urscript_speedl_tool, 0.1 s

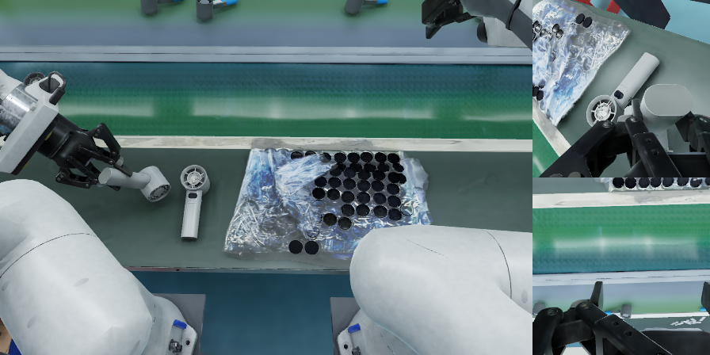R 276 321 464, -1 88 47, -100 -3 4, 88. L -285 575 388, 69 69 -22, -69 54 -48, 34. Camera 717, -1 83 56, 100 1 0

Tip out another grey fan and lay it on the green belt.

speedl(in_tool([0.000, 0.000, 0.000, 0.00, 0.00, 0.00]), a=5) # right
rq_move(0) # right
speedl(in_tool([-0.027, -0.007, -0.022, 0.50, 0.27, -0.49]), a=5) # left
rq_move(255) # left
